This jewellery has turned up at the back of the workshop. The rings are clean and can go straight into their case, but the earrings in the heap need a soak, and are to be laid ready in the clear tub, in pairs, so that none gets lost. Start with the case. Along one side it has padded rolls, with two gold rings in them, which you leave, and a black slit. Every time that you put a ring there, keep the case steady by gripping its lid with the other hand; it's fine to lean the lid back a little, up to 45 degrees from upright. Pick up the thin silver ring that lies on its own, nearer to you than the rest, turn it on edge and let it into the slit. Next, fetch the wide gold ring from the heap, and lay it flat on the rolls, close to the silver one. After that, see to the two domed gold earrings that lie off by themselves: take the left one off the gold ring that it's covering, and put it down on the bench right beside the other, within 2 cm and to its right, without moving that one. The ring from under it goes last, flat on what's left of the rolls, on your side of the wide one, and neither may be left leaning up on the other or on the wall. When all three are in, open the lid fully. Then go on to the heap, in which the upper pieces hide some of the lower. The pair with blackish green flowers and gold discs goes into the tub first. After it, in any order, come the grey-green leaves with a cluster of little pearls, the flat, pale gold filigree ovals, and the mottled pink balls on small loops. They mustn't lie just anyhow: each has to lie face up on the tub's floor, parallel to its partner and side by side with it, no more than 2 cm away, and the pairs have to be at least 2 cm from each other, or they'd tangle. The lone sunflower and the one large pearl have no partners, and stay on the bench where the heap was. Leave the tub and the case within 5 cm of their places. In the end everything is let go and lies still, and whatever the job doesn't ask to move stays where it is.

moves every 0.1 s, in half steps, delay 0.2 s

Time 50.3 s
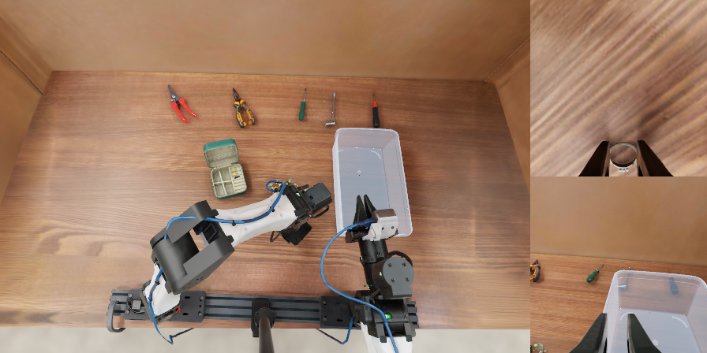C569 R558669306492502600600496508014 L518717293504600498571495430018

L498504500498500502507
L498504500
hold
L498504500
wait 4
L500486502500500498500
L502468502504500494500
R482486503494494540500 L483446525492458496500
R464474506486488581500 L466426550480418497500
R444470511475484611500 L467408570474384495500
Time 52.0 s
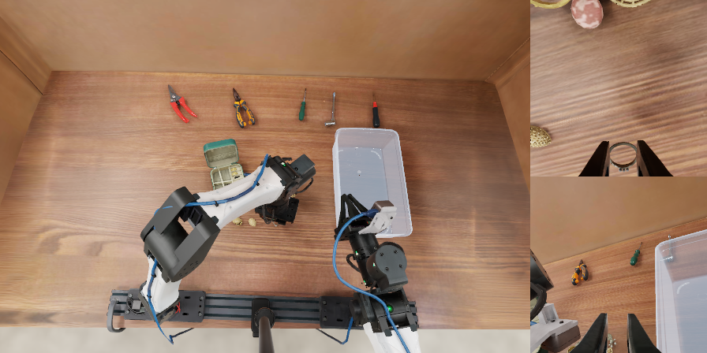C569 R546672307475516595584552513013 L508707301505598480599492487018

R400528493429494602500 L492448532468388506500
R401540481428498582500 L497458522472410505500
R403544475429500568500 L501462520478426505500
R411532480442502551500 L503466516488452501500
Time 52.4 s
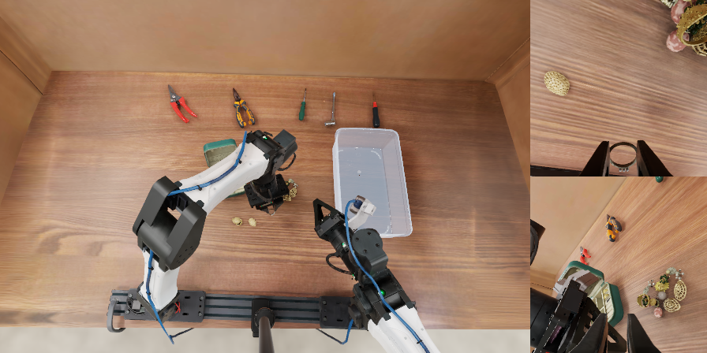C569 R529684304456539581551585487013 L505701305514594469590501543018

R421522490454504538500 L505470516496470498500
R434500507473504525500 L503474514500484498500
R447484521489504517500 L503474514502490498500
R461472528500504510500 L501476514504492498500
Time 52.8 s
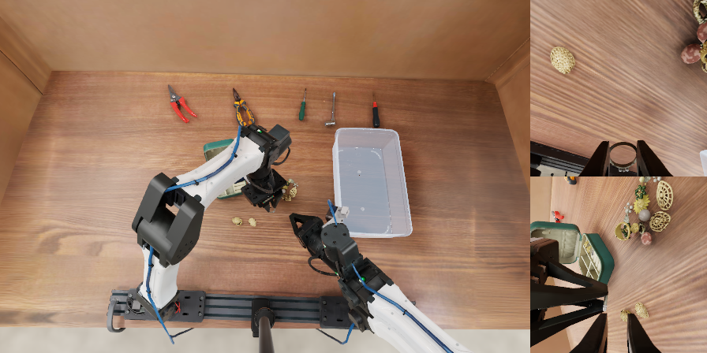C569 R516697299447555564538584460013 L505700306518592465581506558018

R471464531508504508500 L501476516506494498500
R479462527510504508500 L501480512504496498500
R485462523510504506500 L500482510
R487462521508504506500 L500488506
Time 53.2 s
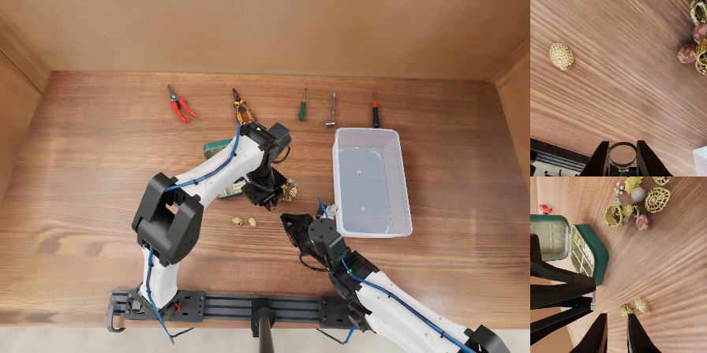C569 R513698300446556563537583458013 L505698307519592466580506560018

R487462521508504506500 L500492502
R487464521508504506500 L500494500
R487466519508502506500 L500494500
R491474514506502506500 L500494500
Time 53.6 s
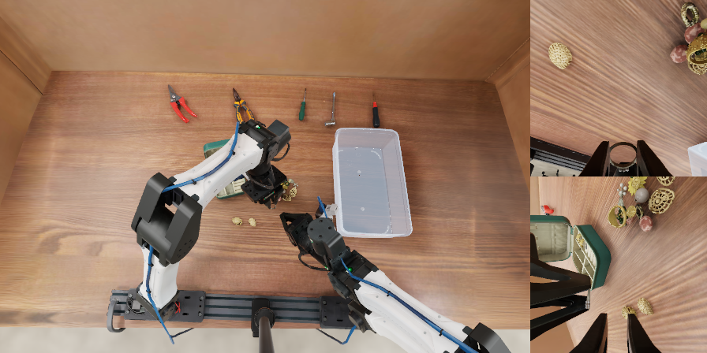C569 R512697301446555564536584458013 L506697308519592467579505561018

R494482508 L500494500
R498492504 L500494500
R498496502 L500494500
L500494500
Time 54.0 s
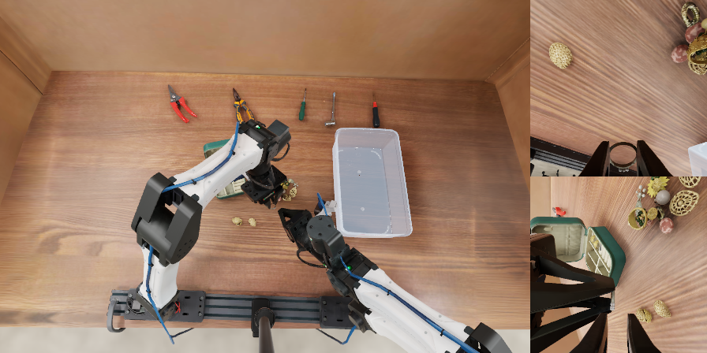C569 R511694303445552565534585460013 L505697307519592466579505561018

L500496500
hold
hold
hold
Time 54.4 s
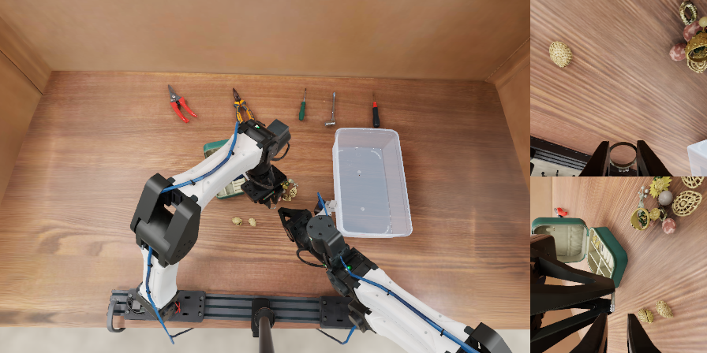C569 R511693303445552566533586460013 L506697308520592467579505561018

hold
R500498500 L506496496498500494500
R498496502502500500500 L513494489494498490500
R498496502 L519490485491498486500
L519492485489498487500
L519494485489498487500
L517496485489498489500
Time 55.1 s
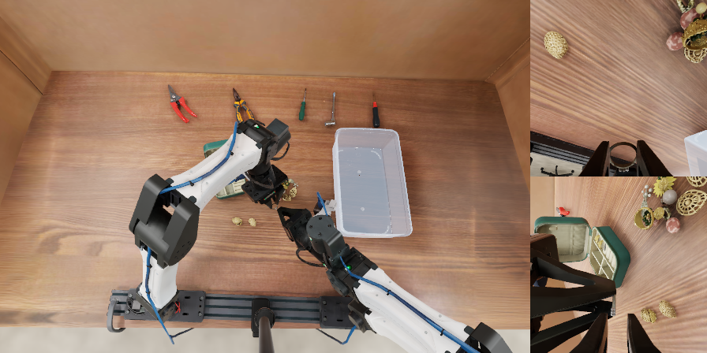C569 R511693303445551566533586461013 L507695306524591465579503561018

L513496487492498490500
L511498489492498492500
L508500492494498494500
L506502494496500496500
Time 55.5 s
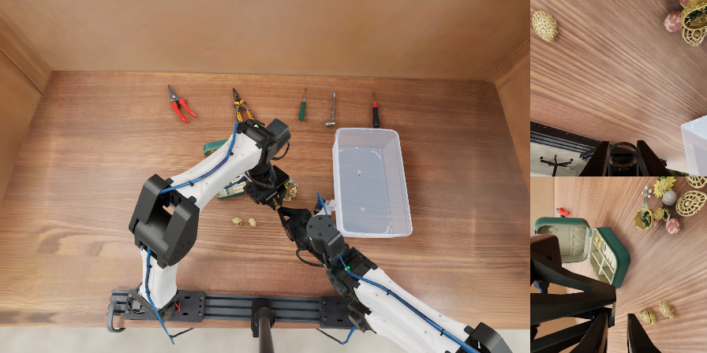C569 R511693303445551566533586461013 L509694305528588462579501562018

L504504496
L504504496
L502504496
L502504496
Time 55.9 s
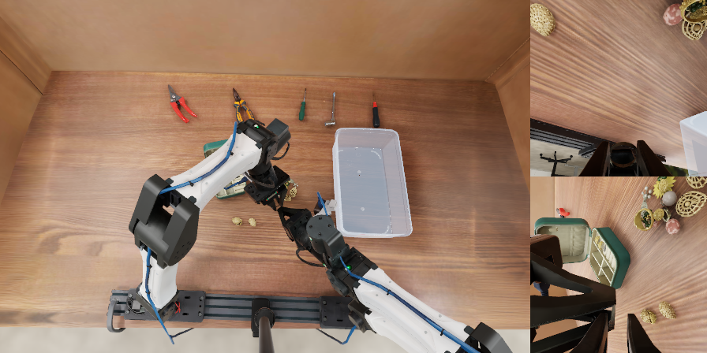C569 R511693303445551566533586461013 L510694305529588462578501562018

L500504496
L500504496
L500504496
L500504496
L500504496
L498504496
L500504496
L498504498
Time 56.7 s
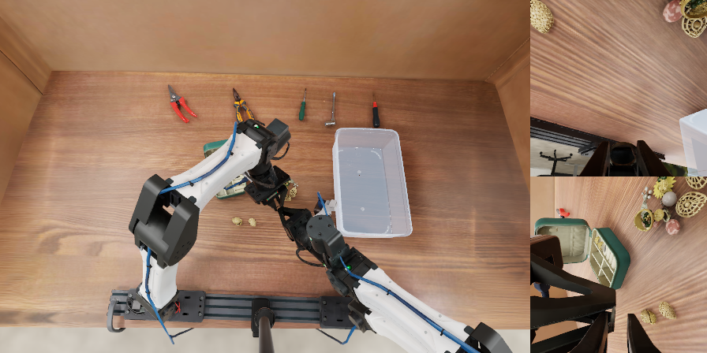C569 R511693303445551566533586461013 L510694305530587461578501562018

L498504500
L498504500
L498504500
L498504500
L498504500
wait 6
L498504500
L498504502
L498504502
L498504502
L498504502
L498504502
L498504502
L498504502
L498504502
L498504502
hold
R500500500500500500495
R500498500500500500495
R500498500500500500495
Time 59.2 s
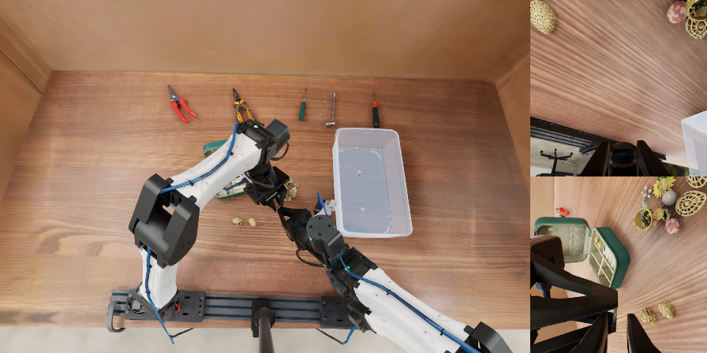C569 R511693303445551566533586461010 L509694305530587461578501562018

R500498500500500500495
hold
hold
hold
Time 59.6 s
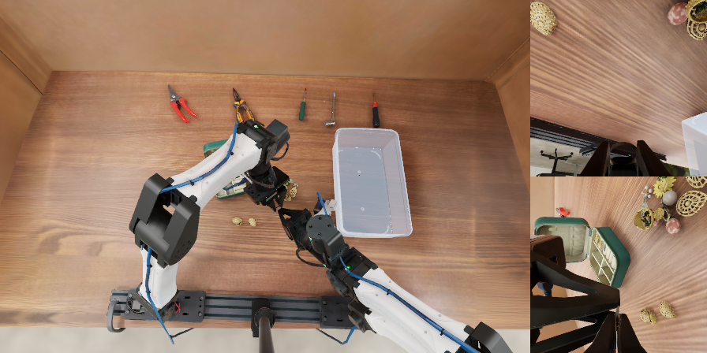C569 R511693303445551566533586461003 L509694305529587461578502562018

hold
R500500500500500500507
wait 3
L502498500502500500516
L500498500500500500516
L500498500500500500509
hold
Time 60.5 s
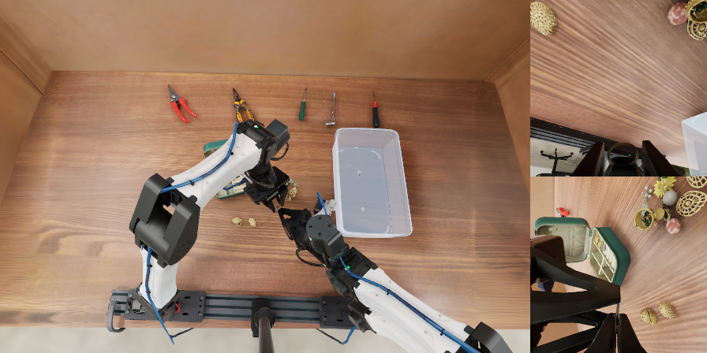C569 R511693303445551566533586461003 L509694305529587461578502562033

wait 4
L493496512504496500500
L485492523506492502500
L460482540510496496505
L441472553515500489505
L404456549530526464505
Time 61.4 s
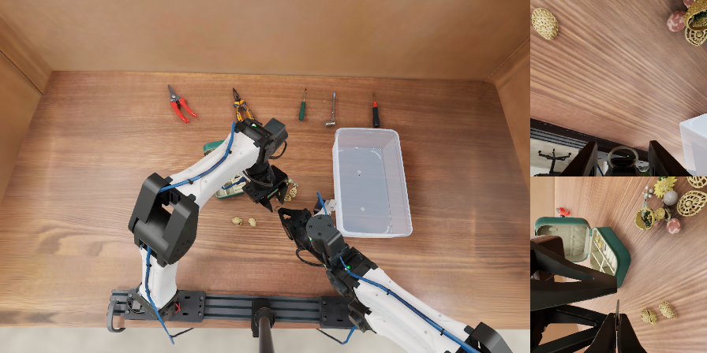C569 R511693303445551566533586461003 L506694308531587462576501565036

L379438532545552444500
R485510515482502495500 L378428510564576425500
R469518532465502490500 L396430497578592414500
R439520561441506485500 L410444496592600415500
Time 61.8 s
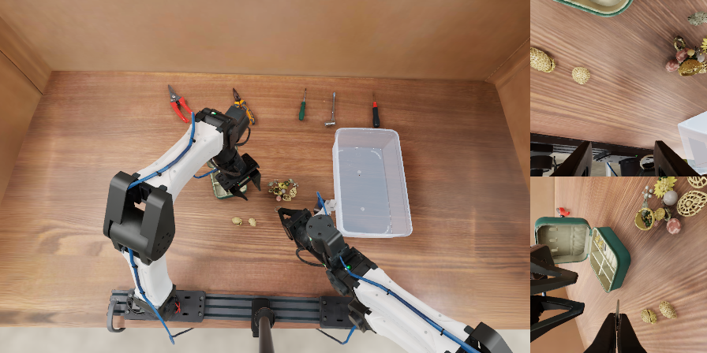C569 R510693304446554565535584459003 L487690315543585470581478554040

R418518580427510486500 L418456508602598417500
R405504597423518490500 L411466528614592422512
R399494603426524496500 L402472549627588426512
R397480601426530498500 L393488573633578435514
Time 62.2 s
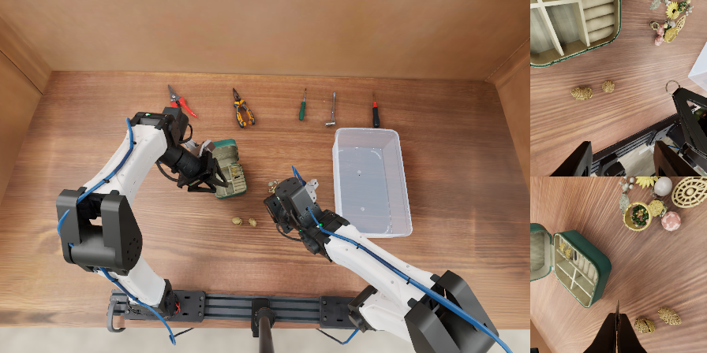C569 R499697315459582540546556431003 L469686317564574481576435504046

R397470599426536496500 L386508594637570443508
R416502576438534495500 L406524625642558455515
R433542557448532495500 L431532640645548467512
R469572524460524492500 L488520621615534478511
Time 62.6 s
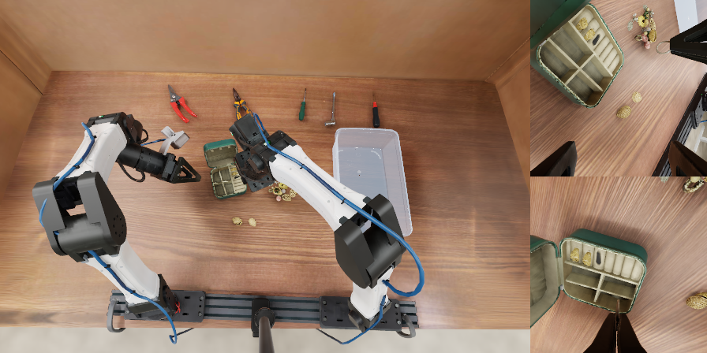C569 R482691331470595509539521410003 L450690328579561496551430450064

R487580513472518493500 L533500593581524484506
R500562504482512495500 L547478566549514486505
R504544502486510497500 L552474550529510487500
R506534500490508496500 L538476532517504489500
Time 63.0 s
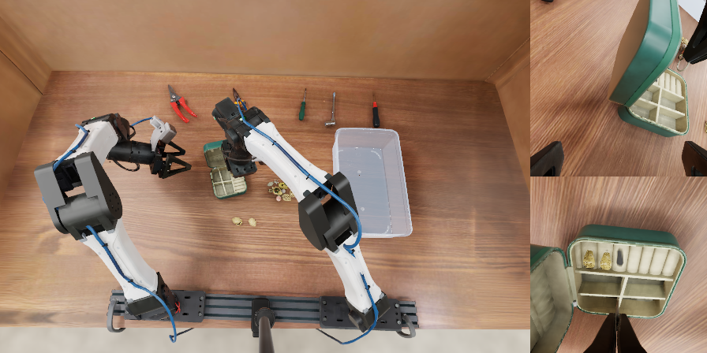C569 R478700333475597497533506406003 L448697343584553512538460416076

R508530500490508496500 L523476523512502491500
R508530498490508496500 L517476515508500492500
R508530498490508496500 L515476513506500492500
R508530498490508496500 L515478513506500492500
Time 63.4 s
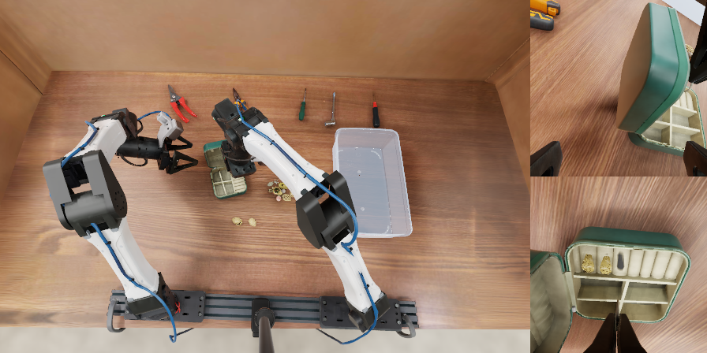C569 R478700334475597497533505406003 L450697346585552513535464414077

R510530498490508496500 L515478513506500492500
R508526498490508496500 L513480511506500494500
R506516498494506498500 L508484510504500496500
R502506500 L504490506
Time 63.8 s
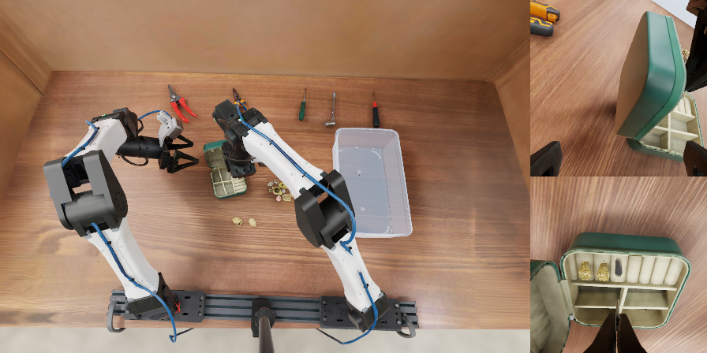C569 R478703334476597494531502405003 L452696347586549514535464413077

L502492504
hold
hold
hold
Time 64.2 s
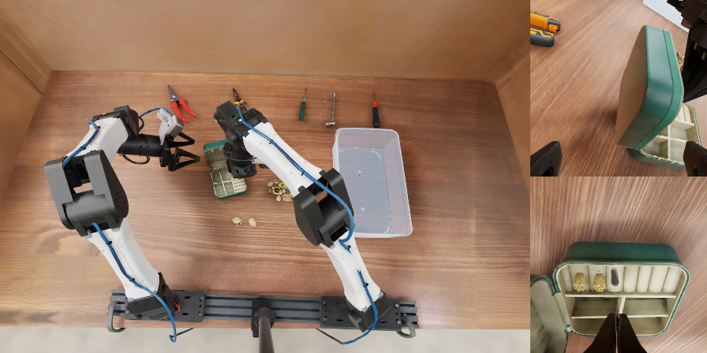C569 R479704333476597493529501404003 L452695348587548514534464413077

hold
L514504503502504500500
L530510505502508500500
L538516506502510500500
L536522504500508498500
L528526503496506496500
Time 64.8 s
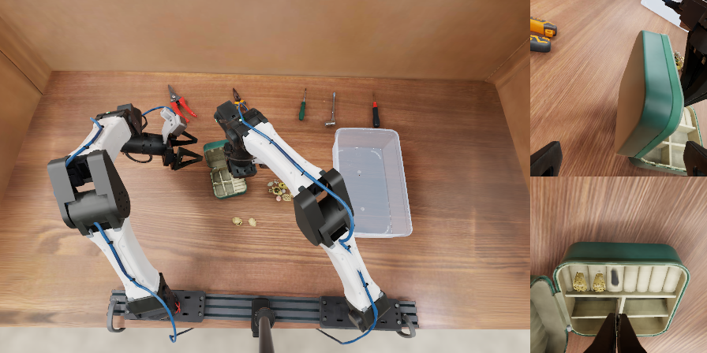C569 R479704333476597493529501404003 L456694348587548512531467411077

L522526499494504496500
L518524499494502498500
L514520499
L508518496
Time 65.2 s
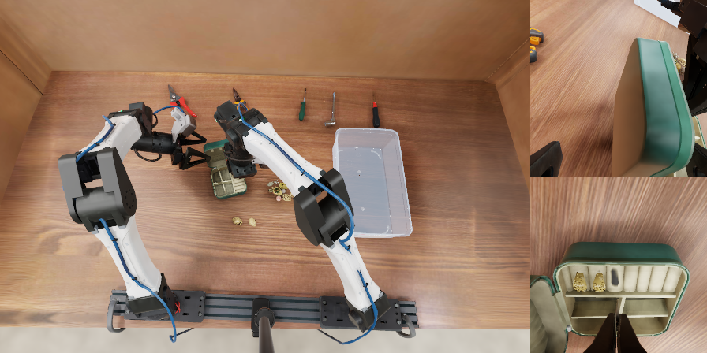C569 R479704333476597493529501404003 L461696349587547510528468410077

L504518492494500498500
L502518492494500498500
L502518492494500498500
L502518492494502498500
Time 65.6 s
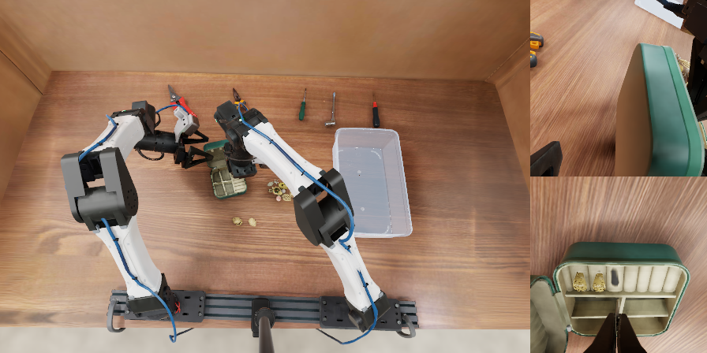C569 R479704333476597493529500404003 L462697350588547510528467410077

L502518492494502498500
L500516492
L500508496
L500502496
L500502496
hold
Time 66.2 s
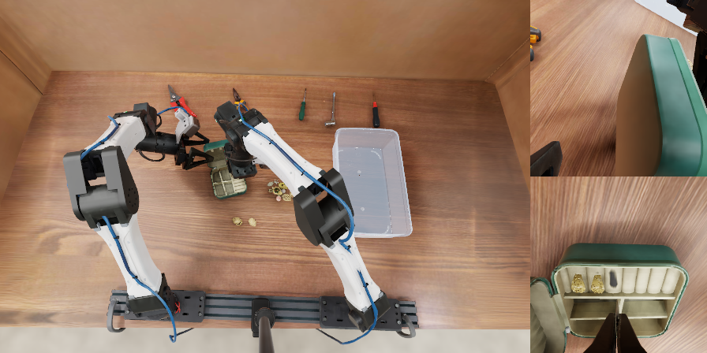C569 R479704333476597493529500404003 L462698349588547509527466410077

hold
hold
L500500500500498500495
L500500500500498500495
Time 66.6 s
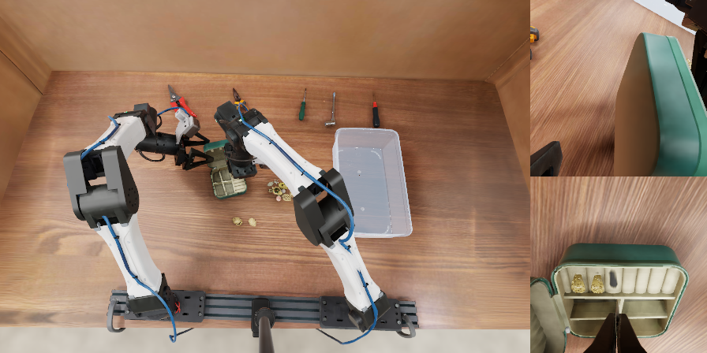C569 R479704333476597493529500404003 L462699349588547509527466410076

L500500498498498500494
L500500496498498500494
L500500496498500500494
L500500498498500500494
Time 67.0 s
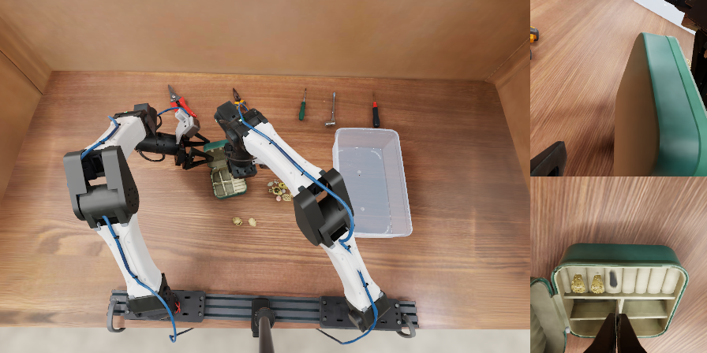C569 R479704333476597493529500404003 L462699349588547508527466410068

L500498500500500500494
L498498502500500500494
L500498500500500500494
L498498502502500500494
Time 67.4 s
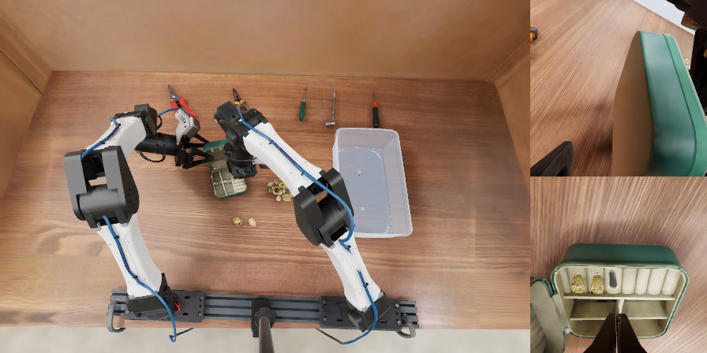C569 R479704333476597493529500404003 L462699349588547508527465410060

L498498500500500500494
L500498500500500500494
L498498502500500500494
L498498502500500500494
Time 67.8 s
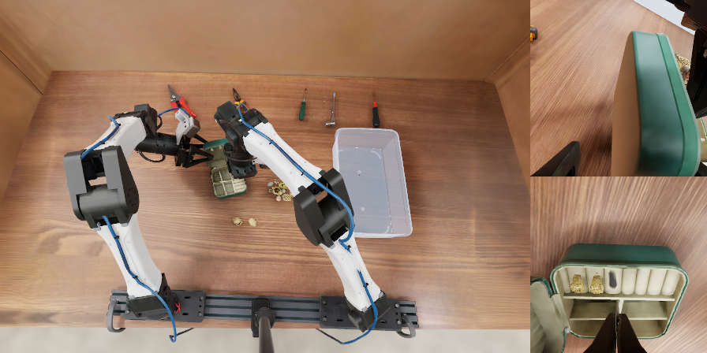C569 R479704333476597493529500404003 L462699349588547508527465410051

L500498502500500500494
L498498502502500500494
L498498502502500500494
L498498502502500500494
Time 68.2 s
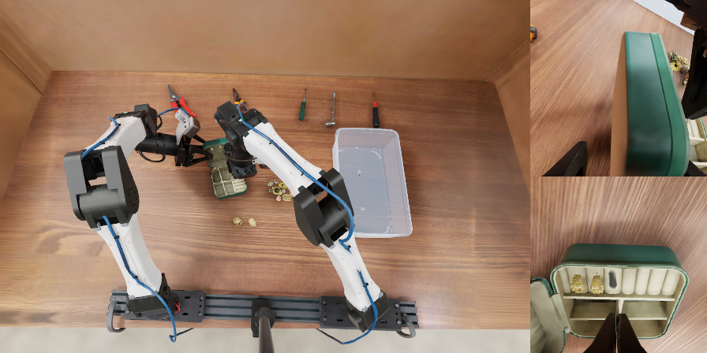C569 R479704333476597493529500404003 L462699349588547508527465410042

L500498502502500500494
L500498502502500500494
L500500502500500500494
L500500502500500500494
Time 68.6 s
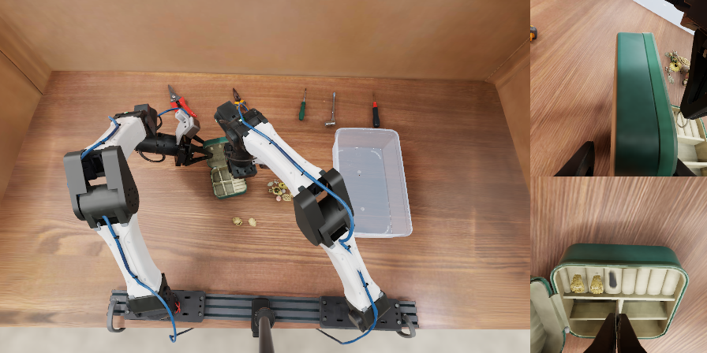C569 R479704333476597493529500404003 L462699349588547508527465410034

L500498502502500500494
L500500502502500500494
L500500502500500500494
L500500500500500500494
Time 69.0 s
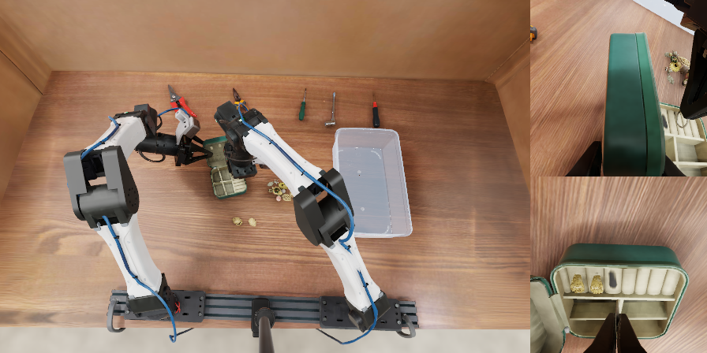C569 R479704333476597493529500404003 L462699349588547508527465410026

L500498502502500500494
L500500502500500500495
L500500500500500500495
L500500500500500500507
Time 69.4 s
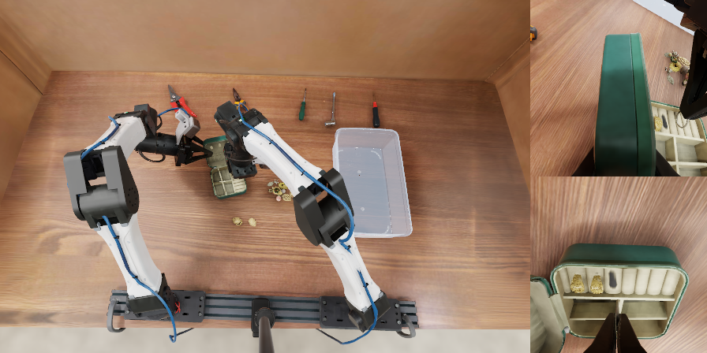C569 R479704333476597493529500404003 L462699349588547508527465410023

hold
hold
hold
R500504504
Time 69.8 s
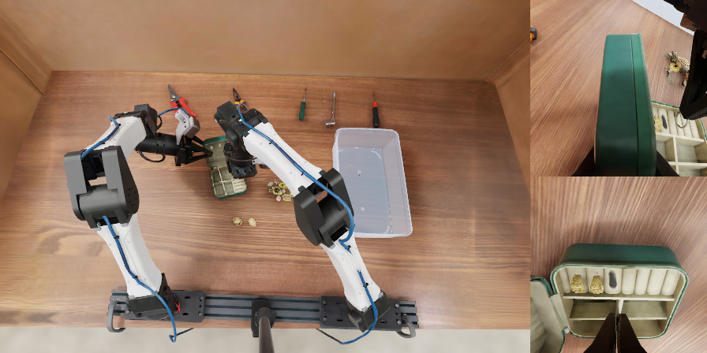C569 R479704333476597493529500404003 L462699349588547508527465410023

R500510508
R500516506
R500520506498500498500
R502522502
R500522500
R500522502
R500522500
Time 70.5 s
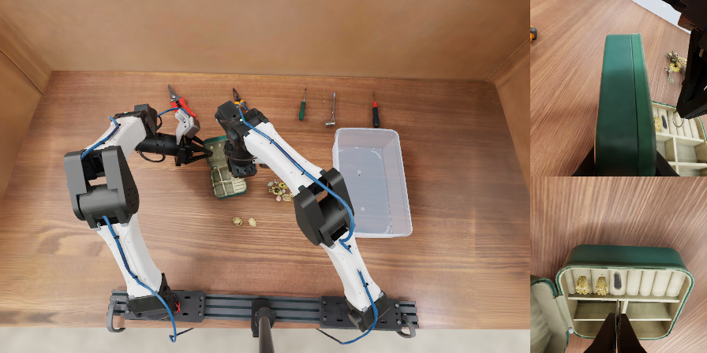C569 R479705334476597494529501404003 L462699349588547508527465410023

R500522500
R500522500
R500522500
R500522500
R500522500
R500518502
R498506504
R498496504
R498492504
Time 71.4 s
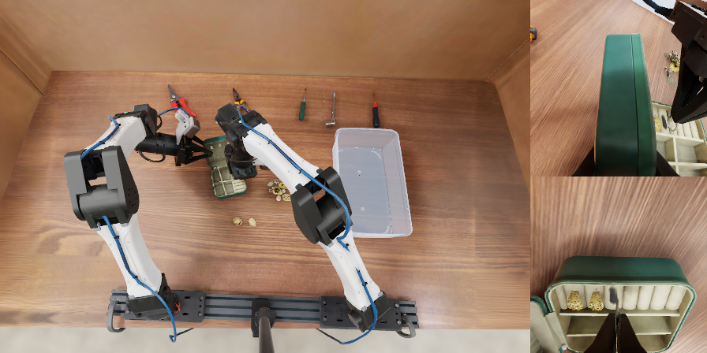C569 R479708334477597492529499404003 L462699349588547508527465410023

R500496502
R500496502
R500496502
R498496500
R498496500
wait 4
R500502498
R500508498498500498500
R502510496
R502514498
R502518496
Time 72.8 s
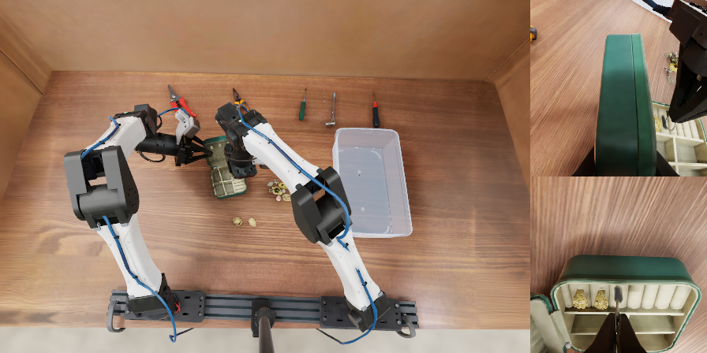C569 R479707334476597493529500404003 L462699349588547508527465410023

R504520494
R504520494
R504520494
R504520494
R504520494
R504520494496500496500
R506520492494500496500
R506520492496500496500
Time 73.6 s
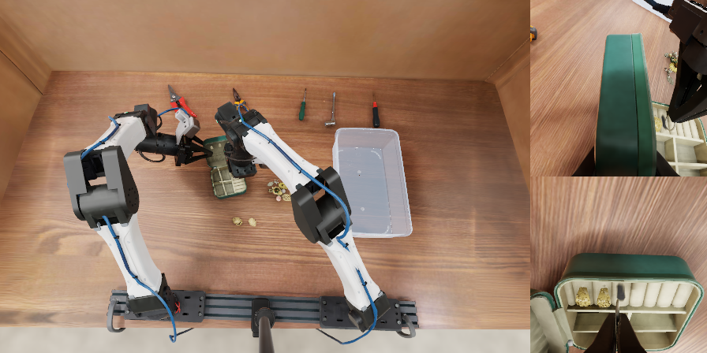C569 R479708335476597493529500404003 L462699349588547508527465410023

R504514492
R502506496
hold
hold
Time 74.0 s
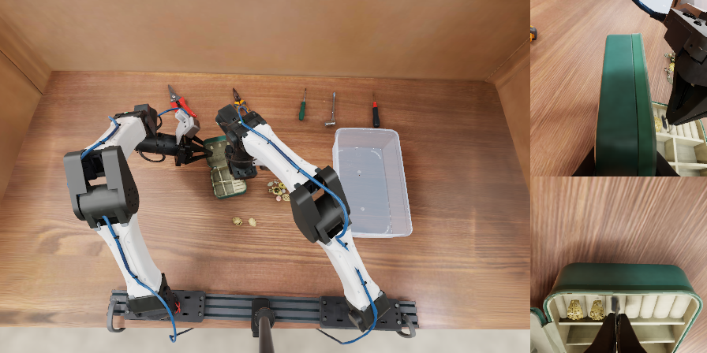C569 R479709334477597491529498404003 L462699349588547508527465410023

R500502498498500500514
R500500498498500500506
hold
hold
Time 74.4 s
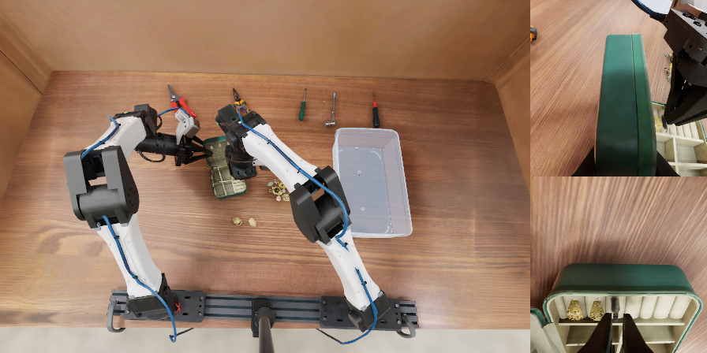C569 R479710334478597491529498404011 L462699349588547508527465410023

R498496502
R498496502
R498496502
R498482502504500502500
R498470502
R498458502506500504500
R496444506508500508500
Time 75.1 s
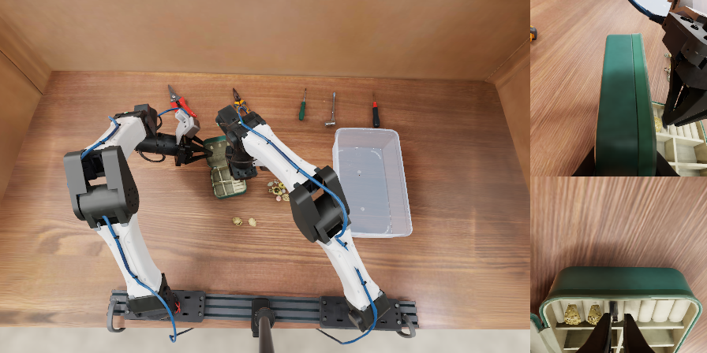C569 R480710333478597490529497404009 L462699349588546508527465410023

R514438501522458503512
R534432494532416496512
R550430490538382492516
R559436487539364488510
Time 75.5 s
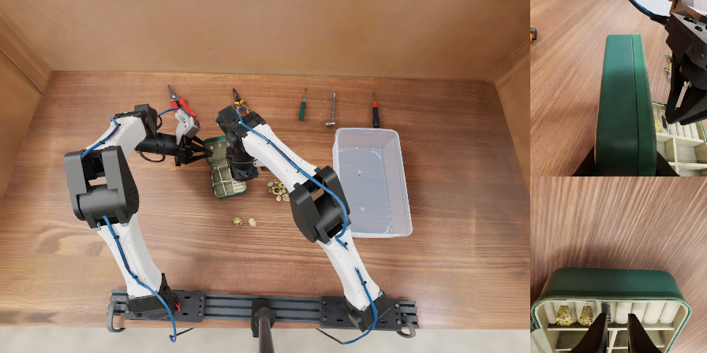C569 R481709332481597489542498409020 L462699349588546508527465410023

R563450487537354484505
R567462485533350480500
R567466485527348479500
R567466487523346477500
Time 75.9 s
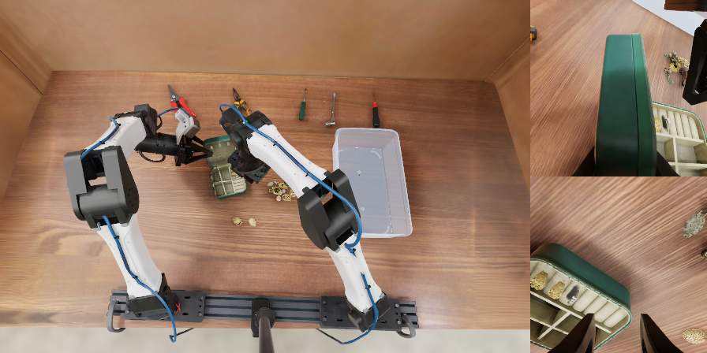C569 R490705329492599493589504455029 L462699349588546508527465410023

R568464489517344477500
R567464487513344475500
R565466487507344476500
R565468487503346474500
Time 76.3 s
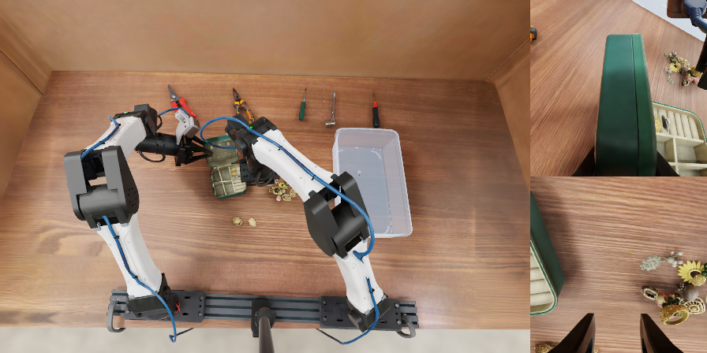C569 R501705326506600496596495527029 L462699349588546508527465410023

R550478492503376480500
R534488498503406486500
R518492501504444492500
R508490502504468496500
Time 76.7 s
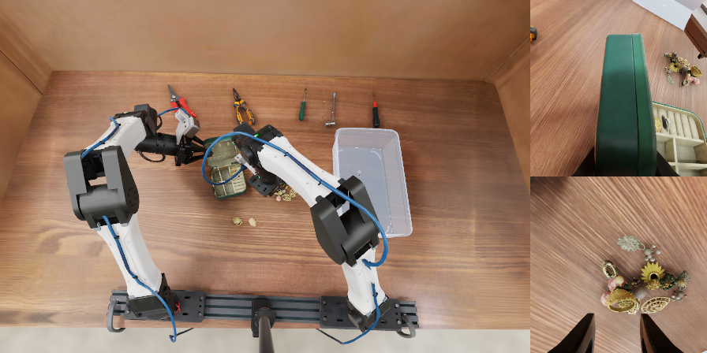C569 R509706323518598500561489579029 L462699349588546508527465410023

R502484504508484500500
R502484502508490500500
R502482500506494500500
R500482500506494502500
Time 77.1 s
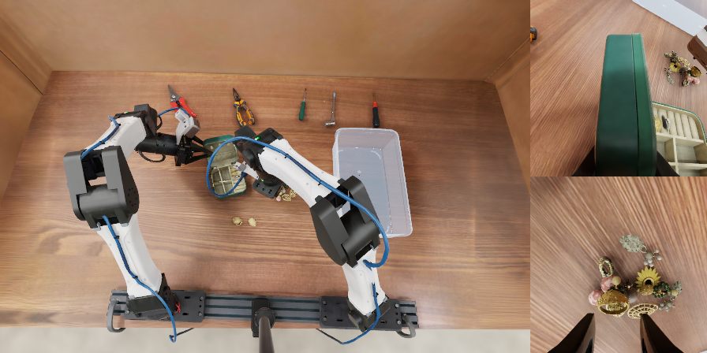C569 R510707323519598501551489586029 L462699349588546508527465410023

R500480500506496502500
R500482500506496502500
R500480500506498502500
R498482500506498502500
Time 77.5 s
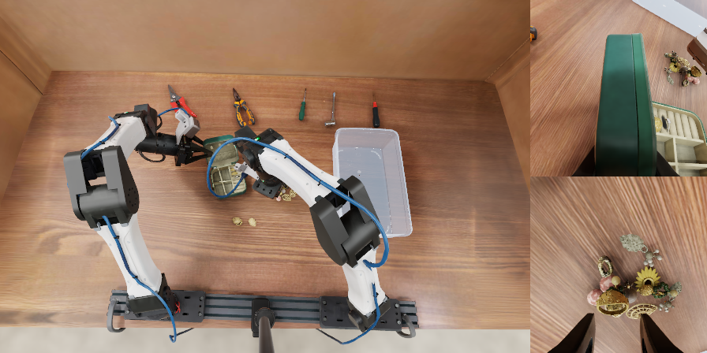C569 R510707323520598501550489586029 L462699349588546508527465410023

R496486500
R498496498
hold
hold
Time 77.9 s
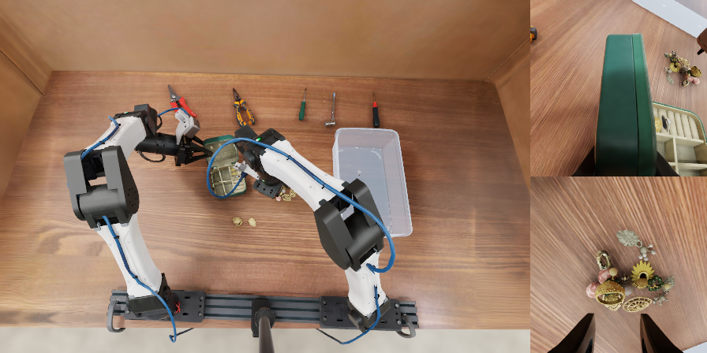C569 R510704323519598505549487586029 L462699349588546508527465410023

hold
hold
R498510500
R496520500498500498500
R498524500
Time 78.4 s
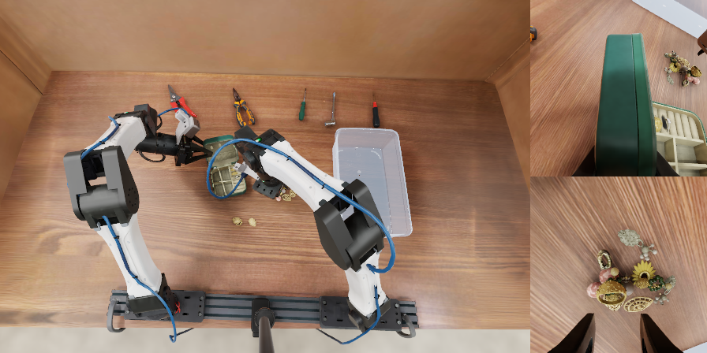C569 R510705324519598505549486586029 L462699349588546508527465410023

R498530498494500496500
R500534498492500496500
R502538496492502494500
R502540496492502494500
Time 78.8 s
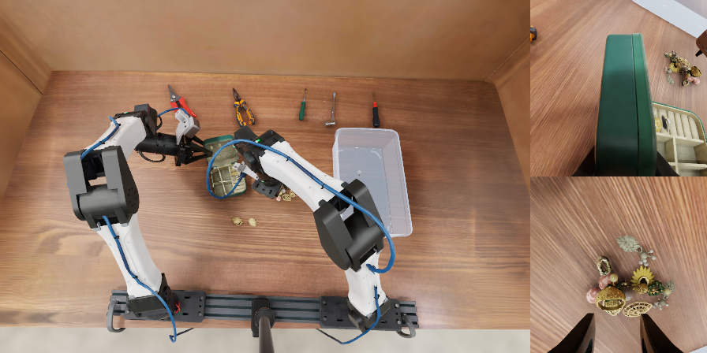C569 R510705324518598506549486586029 L462699349588546508527465410023

R502542496490502494500
R504540494490500494500
R502536496492502494500
R502532496492502494500
